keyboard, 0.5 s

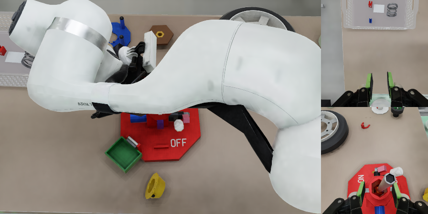R -8 721 411, 70 72 -4, -5 0 -100, 51. L -431 595 384, 3 96 27, 100 -4 4, 27. Camera 861, -1 88 47, 100 1 0

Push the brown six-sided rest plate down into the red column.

R> a9 r8
